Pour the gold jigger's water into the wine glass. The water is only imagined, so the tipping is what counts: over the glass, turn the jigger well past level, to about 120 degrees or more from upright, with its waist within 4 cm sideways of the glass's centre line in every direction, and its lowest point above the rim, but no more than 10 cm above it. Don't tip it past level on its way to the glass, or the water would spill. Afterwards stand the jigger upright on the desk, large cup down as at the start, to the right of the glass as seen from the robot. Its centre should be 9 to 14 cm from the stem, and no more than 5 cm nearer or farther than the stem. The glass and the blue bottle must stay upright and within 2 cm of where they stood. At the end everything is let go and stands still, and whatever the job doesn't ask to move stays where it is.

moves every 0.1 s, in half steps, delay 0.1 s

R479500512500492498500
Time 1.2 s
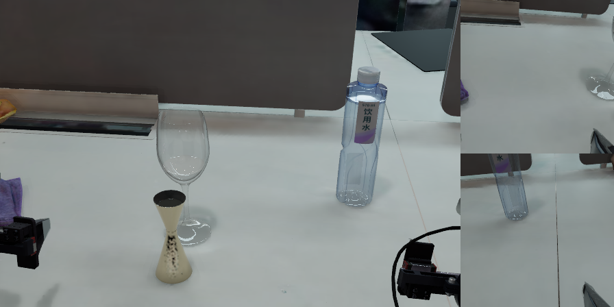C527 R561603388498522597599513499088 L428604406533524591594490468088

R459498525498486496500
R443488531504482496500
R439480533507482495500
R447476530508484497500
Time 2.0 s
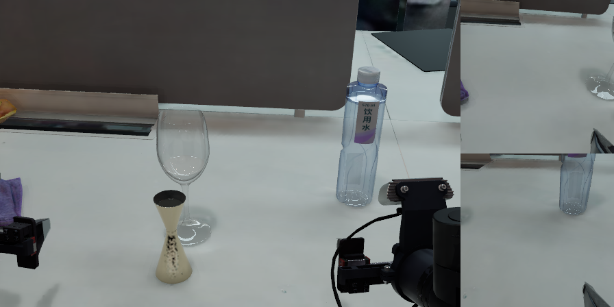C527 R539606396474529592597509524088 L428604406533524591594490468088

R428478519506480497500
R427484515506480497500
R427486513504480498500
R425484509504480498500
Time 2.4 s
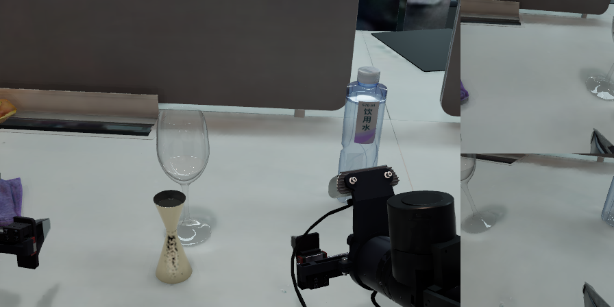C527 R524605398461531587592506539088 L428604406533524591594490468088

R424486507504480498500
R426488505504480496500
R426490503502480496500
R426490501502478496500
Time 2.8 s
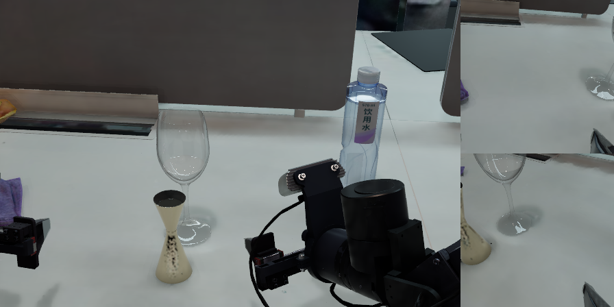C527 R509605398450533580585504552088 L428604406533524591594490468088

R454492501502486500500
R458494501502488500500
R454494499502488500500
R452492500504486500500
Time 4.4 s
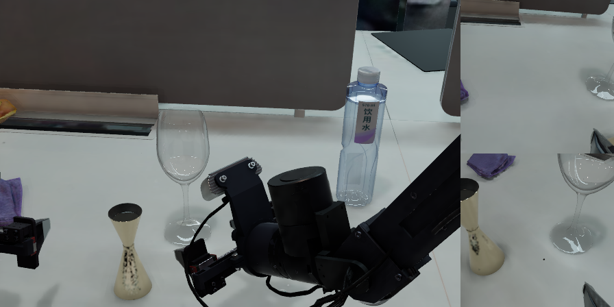C527 R488608398435538566572501569088 L428604406533524591594490468088

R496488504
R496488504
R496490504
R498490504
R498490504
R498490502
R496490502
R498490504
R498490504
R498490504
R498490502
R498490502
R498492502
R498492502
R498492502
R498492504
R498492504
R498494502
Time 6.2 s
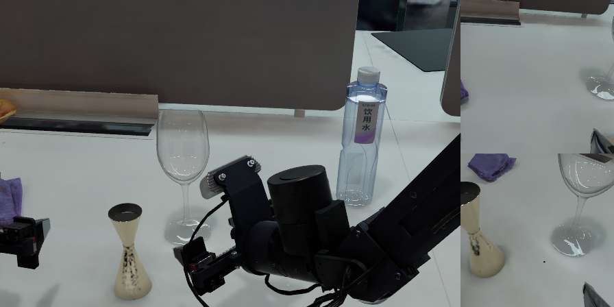C527 R488607399435537566572501570088 L428604406533524591594490468088

R498494500
R498494502
R500496502
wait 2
R480502498
R461506496500498500500
R441510497500496500500
R434514502500496500500
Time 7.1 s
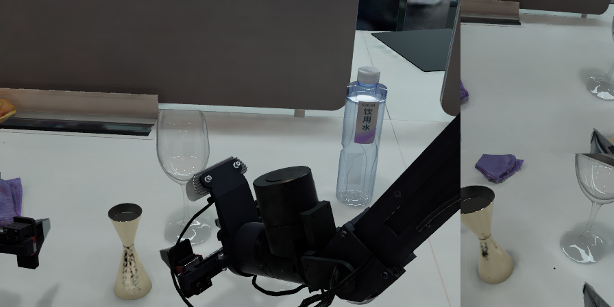C527 R482608398433537565570500572088 L428604406533524591594490468088

R452510502
R457510507500498502486
R453512514500500502486
R453514512500498500492
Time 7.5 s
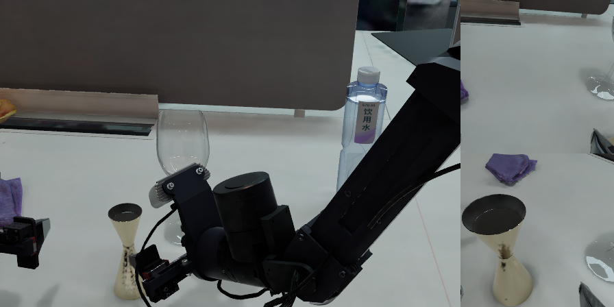C527 R471610399431537563567500574079 L428604406533524591594490468088

R469508508
R477506511500500502478
R479508512500502502478
R479508511500502500488
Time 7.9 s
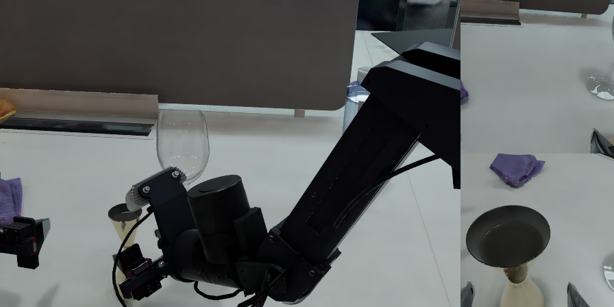C527 R465612401430536562566500575060 L428604406533524591594490468088

R483506508
R487504508
R493506505
R493508505498500500489
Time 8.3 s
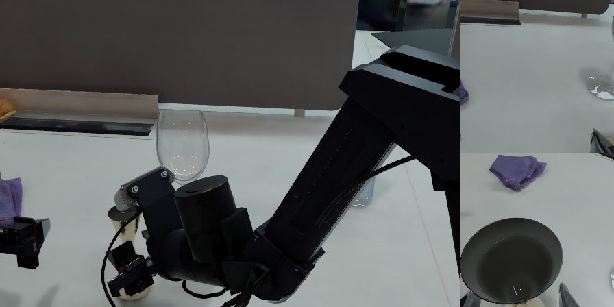C527 R462613403430536562566499575053 L428604406533524591594490468088

R491510507498500500489
R491508509498500500494
R495502507500502500460
R498500502500502500460
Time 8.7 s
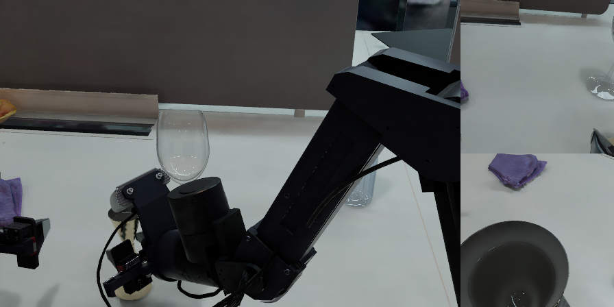C527 R460614404431536562566499575036 L428604406533524591594490468088

R500502500498500500473
R500502498498500500484
R500502500498500500484
R500504500498500500484
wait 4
R502482500
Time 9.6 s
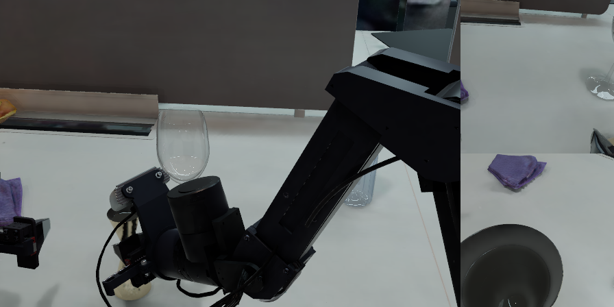C527 R460614404431536562567500575018 L428604406533524591594490468088

R502462500
R500432502500504500490
R498408504502506502490
R500392504502506502490
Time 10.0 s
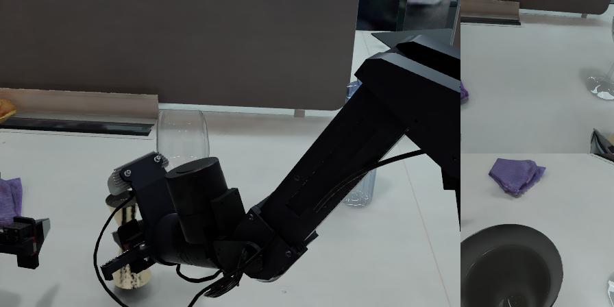C527 R460607404431537562567500574018 L428604406533524591594490468088

R505388505500508500490
R509386509500510500490
R511388511500510500490
R516392520500510498490
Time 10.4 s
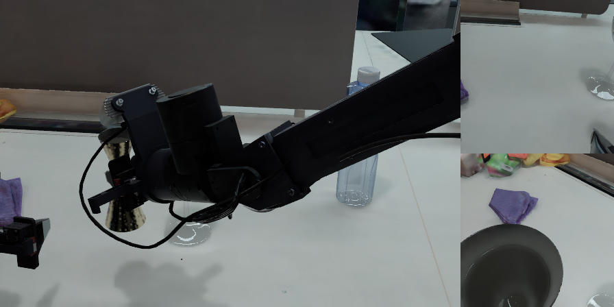C527 R460585406434536565570500571018 L428604406533524591594490468088

R519392528500510498490
R529400545500510500490
R539410560500512500490
R539438562500510500490
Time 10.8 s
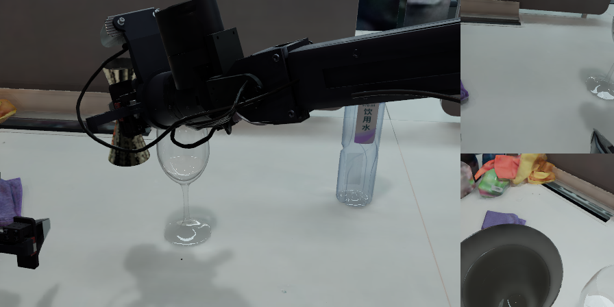C527 R463565413438536569574500567018 L428604406533524591594490468088

R535464560
R531480557498504496490
R516484530
R517484528
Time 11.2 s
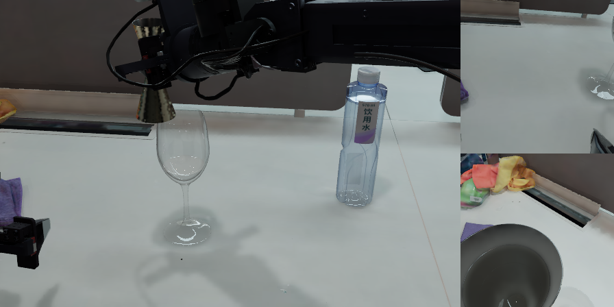C527 R470558426442537572578501562018 L428604406533524591594490468088

R516490532502500500490
R521490538
R518490532502502502490
R511488521
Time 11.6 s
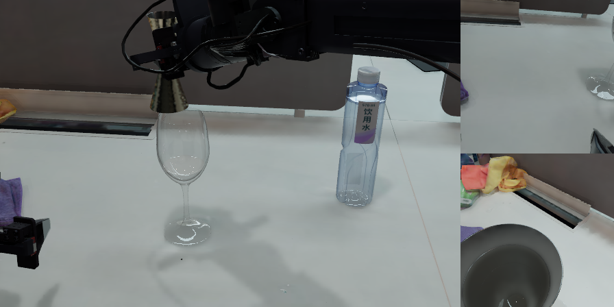C527 R474558432444538573579501561018 L428604406533524591594490468088

R504488514504500502490
R504488514
R506488515
R506488513
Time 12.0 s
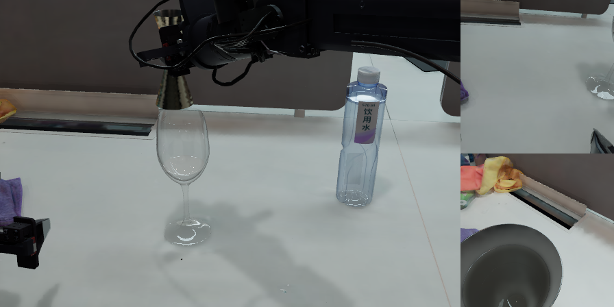C527 R475559435444538573580501561018 L428604406533524591594490468088

R508488513504502502490
R506488513
R503486510
R500484504
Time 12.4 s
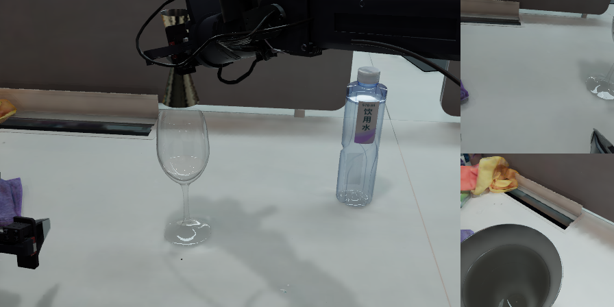C527 R477559438445538574580501559018 L428604406533524591594490468088

R498484502
R498486500
R500486500
R500486500
R498486500
R500486500
R500486500
R498486500
R500486500
R500486500
R500486500
R498486500
R500486500
R500488500
R500488500
R500488500
R500488500
R500488500
R500490500
R500490500
R500490500
R500492500
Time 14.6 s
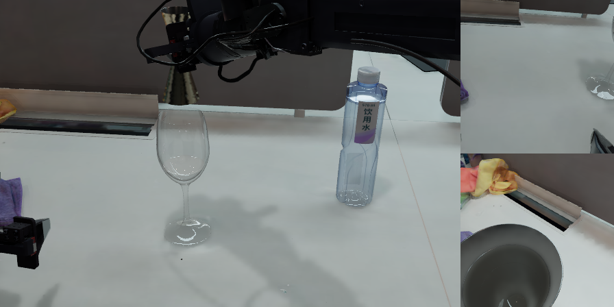C527 R477558439445537574580501560018 L428604406533524591594490468088

R500492500
R500492500
R500492500
R500494500
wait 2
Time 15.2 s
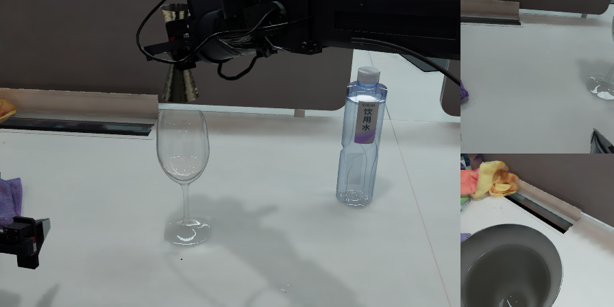C527 R477557439444536575580500560018 L428604406533524591594490468088

hold
R500500500519488474490
R500500500538476447490
R500500500555466423490
R502502498564462412490
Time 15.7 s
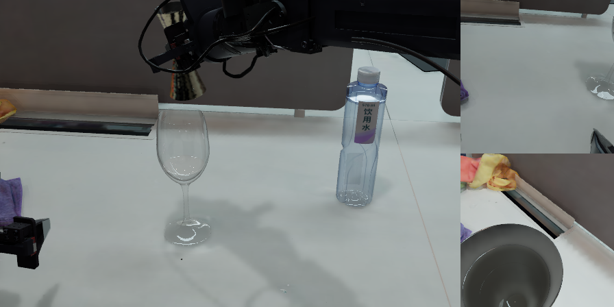C527 R477557439444536575571475565018 L428604406533524591594490468088

R502504498567458406490
R500506498569458403490
R500506498569458403490
R500506498569458403490
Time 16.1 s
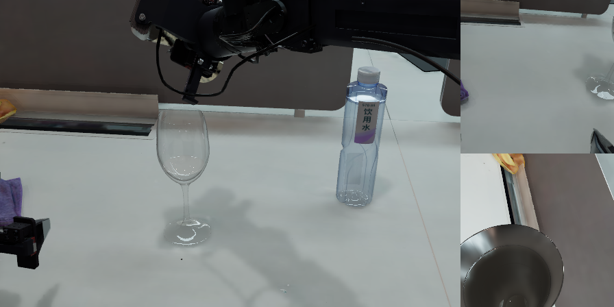C527 R477557439444536575521419555018 L428604406533524591594490468088

R500506496569458403490
R500506496569458403490
R498506496569456403490
R498506498569456403490
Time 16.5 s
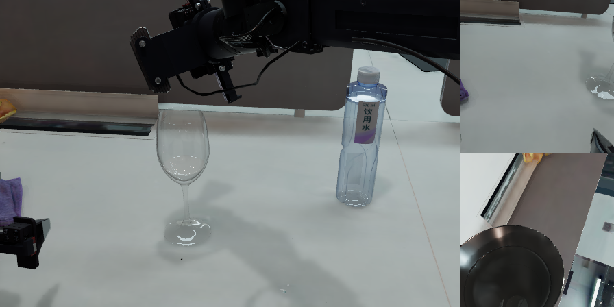C527 R477558439444537575457410512018 L428604406533524591594490468088

R500506498566460410490
R500506498561464416490
R500506500536478449490
R500506500516490478490
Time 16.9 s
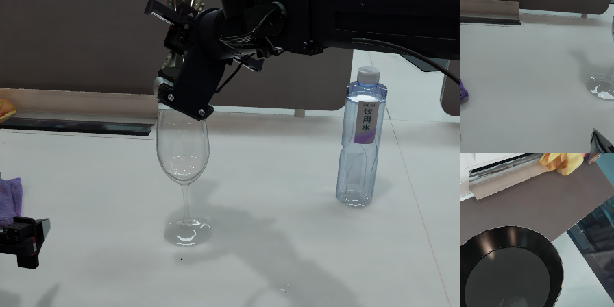C527 R478558439444537575422447467018 L428604406533524591594490468088

R500506498503498494490
R502506498
R502508498
R500508498
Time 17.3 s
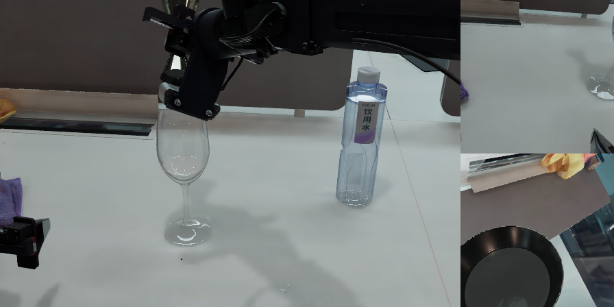C527 R478558439444536575420453463018 L428604406533524591594490468088

R500506500
R500506500
R500506500
R500506500
R500506500
R500506500
R500506498
R500506498
R500504498
R500504498
R500504498
R500504498
R500504498
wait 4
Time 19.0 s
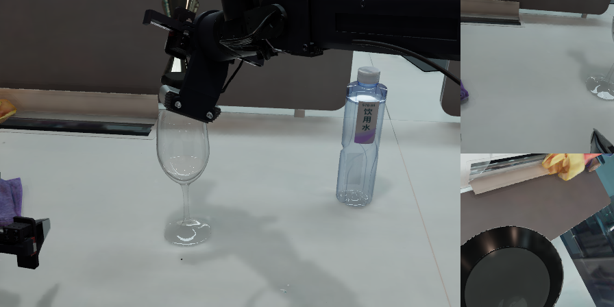C527 R478559439444537575420453463018 L428604406533524591594490468088

hold
R500500500477514531490
R500500500455528560490
R500500500439536582490
R500500500432540592490
R500498502429544597490
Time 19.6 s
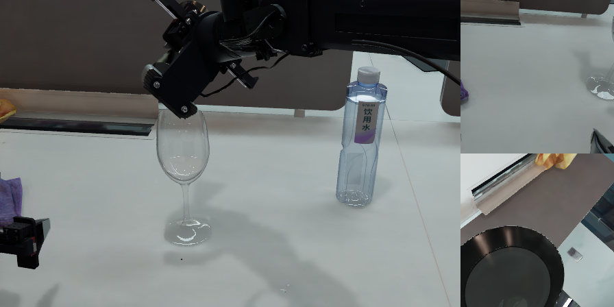C527 R477559438444537574438421493018 L428604406533524591594490468088

R500496502429544597490
R500496502429544597490
R500496502429544597490
R500498502429544597490
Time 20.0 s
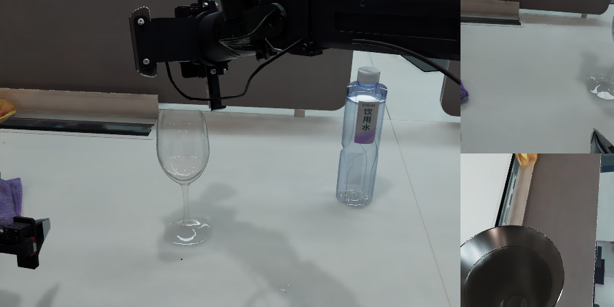C527 R477559438444537574496410543018 L428604406533524591594490468088

R500498502429544597490
R500498502431542595490
R500498504432542592490
R524496501455532564490
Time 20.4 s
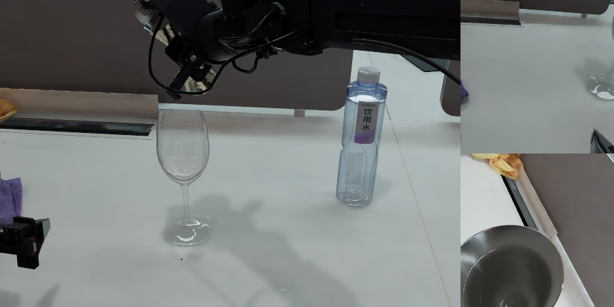C527 R477558438444537574556451567018 L428604406533524591594490468088

R546496497476524535490
R566500494486520522490
R574504493490520521490
R560504495492516517490
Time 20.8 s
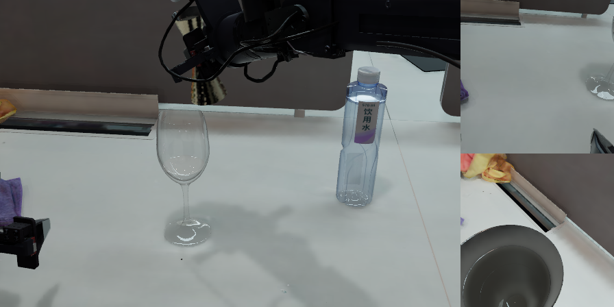C527 R485558436447537576574477563018 L428604406533524591594490468088

R550518496492516517490
R550534496492518519490
R552544496490518519490
R542548499492518519490
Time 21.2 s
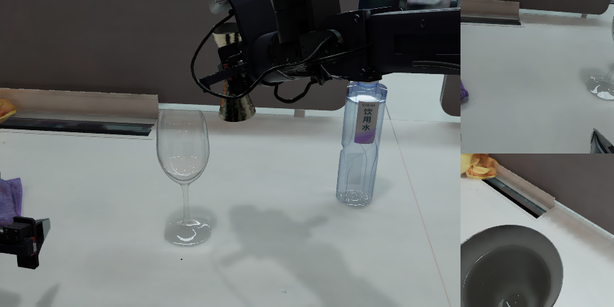C527 R496564434452537580583488555018 L428604406533524591594490468088

R530554500494516517490
R523558503494516517490
R519562504497512510490
R515562506501506508490
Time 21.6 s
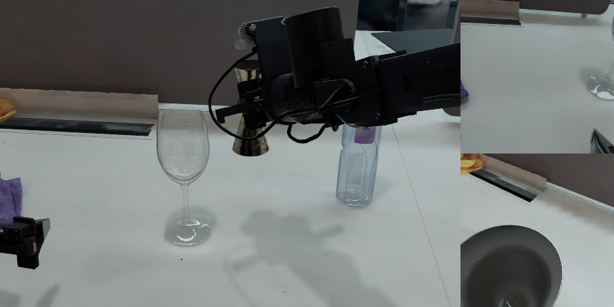C527 R502578433457538582588499547018 L428604406533524591594490468088

R513564507
R509568505
R505568505
R503566506
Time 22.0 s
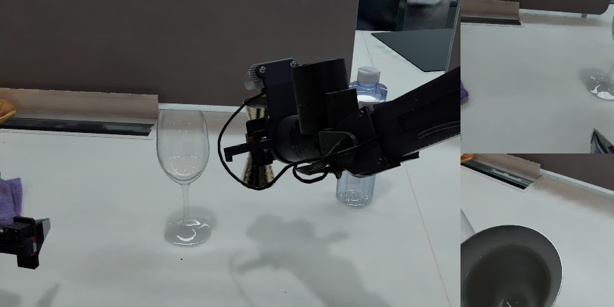C527 R504590433458538583589500546018 L428604406533524591594490468088

R503566506
R502562504
R502552504
R501532506
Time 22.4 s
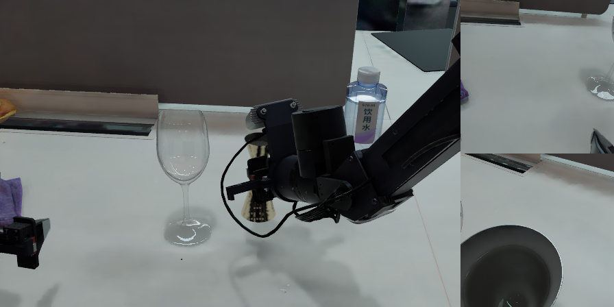C527 R505603433458538582589500546018 L428604406533524591594490468088

R501524506
R500526504
R502530502
R502526502
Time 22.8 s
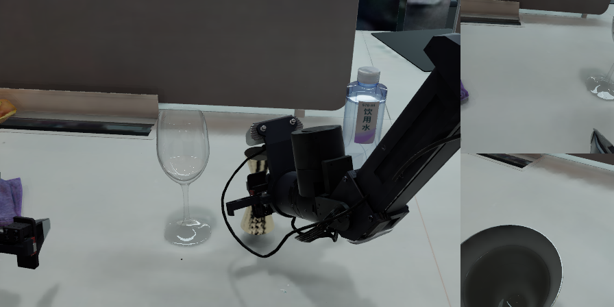C527 R505608433458537583589500546018 L428604406533524591594490468088

R502520504
R502514504
R502514502
R502518502
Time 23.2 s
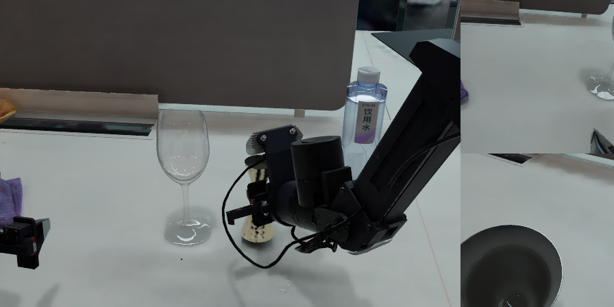C527 R505611433458536583589500546018 L428604406533524591594490468088

R502522502
R502518502
R502510502
R502504502
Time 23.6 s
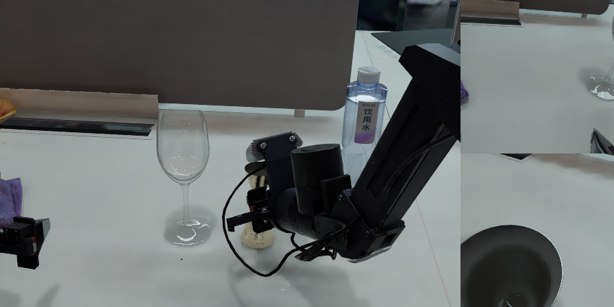C527 R505614433458536583589500546018 L428604406533524591594490468088

R502504502
R502506502
R502506502
R502506502
R502506502
R502506502
hold
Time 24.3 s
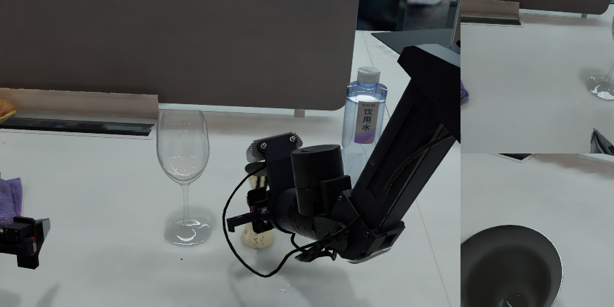C527 R505614433457536583589500546018 L428604406533524591594490468088

hold
hold
hold
R500502500500500498519
R500502500500502498519
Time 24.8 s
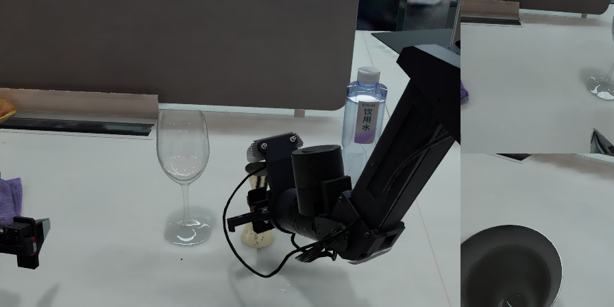C527 R505614433457536583589500546020 L428604406533524591594490468088

R500502498500500498515
hold
hold
hold
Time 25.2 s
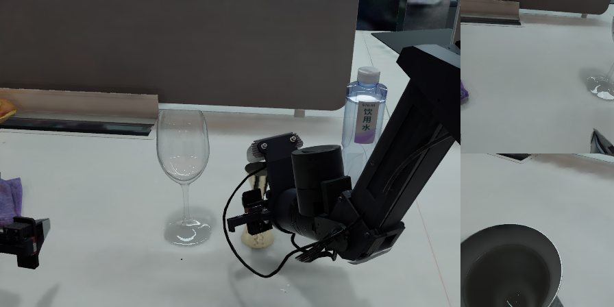C527 R505614433457536583589500546036 L428604406533524591594490468088

hold
R507492487500500500513
R513482474500500500513
R519464459500500500520
R524454451500500500515
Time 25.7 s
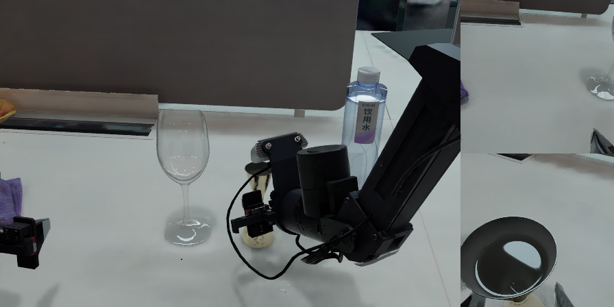C527 R507612430457536583589500546051 L428604406533524591594490468088

R526452449498500500520
R526456449498500498514
R521466455498500498520
R516474464498500498515
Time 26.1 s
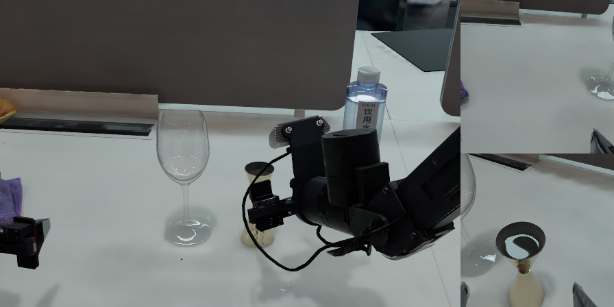C527 R512601421457534584589500546077 L428604406533524591594490468088

R508490479496500498508
R503500492
R502506498
hold
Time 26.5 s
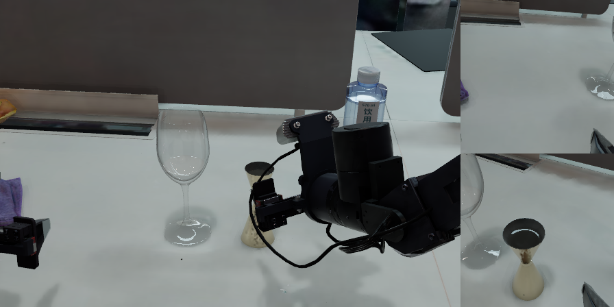C527 R513599417457536583589500546087 L428604406533524591594490468088

hold
hold
hold
hold
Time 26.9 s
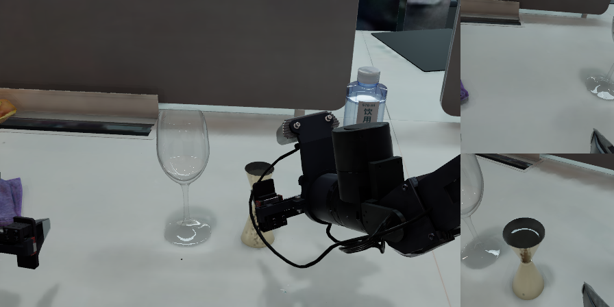C527 R514599417457536583589500546087 L428604406533524591594490468088

hold
hold
hold
hold
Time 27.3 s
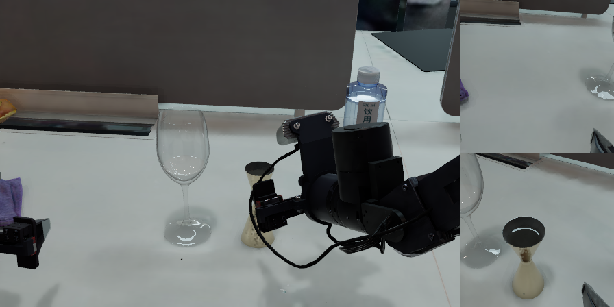C527 R514599417457536583589500546087 L428604406533524591594490468088

hold
hold
hold
hold
